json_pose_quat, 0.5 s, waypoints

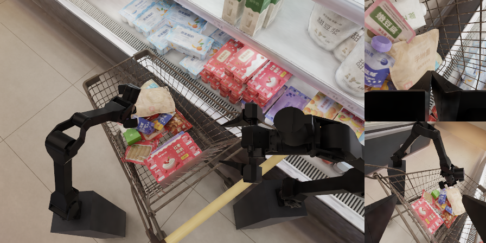R 81 -120 588, 23 83 -52, 97 -14 21, 86. L 449 198 186, 64 3 -77, 77 3 64, 0. Camera -151 3 1206, 44 -3 -90, -6 -100 0
{"right": {"position": [0.081, -0.120, 0.588], "rotation": [0.247, -0.623, -0.608, -0.426], "gripper": 0.086}, "left": {"position": [0.449, 0.198, 0.186], "rotation": [0.232, 0.650, 0.680, 0.246], "gripper": 0.000}}

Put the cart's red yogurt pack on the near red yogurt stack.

{"right": {"position": [-0.018, -0.167, 0.515], "rotation": [0.166, -0.441, -0.840, -0.269]}, "left": {"position": [0.449, 0.197, 0.186], "rotation": [0.232, 0.649, 0.681, 0.248]}}
